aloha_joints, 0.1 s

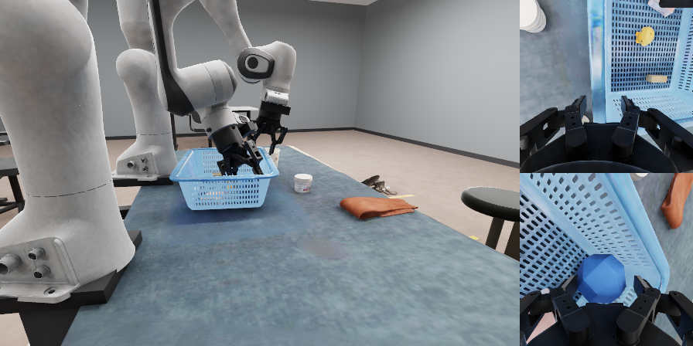R joints 31 10 21 -152 -63 138 17, 295 -11 58, 39 -38 -84, 59 -59 55, 80. L joints -3 -1 -4 -153 -2 139 41, 360 203 106, -22 0 -98, -98 3 22, 51. Camera 240 -663 294, 12 95 -30, 99 -13 0
[-0.057, -0.015, -0.066, -2.665, -0.039, 2.433, 0.721, 0.60, 0.533, 0.173, 0.359, -2.645, -1.101, 2.406, 0.301, 0.94]

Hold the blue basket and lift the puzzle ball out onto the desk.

[-0.057, 0.009, -0.066, -2.660, -0.035, 2.458, 0.719, 0.60, 0.520, 0.238, 0.339, -2.618, -1.122, 2.444, 0.317, 0.94]
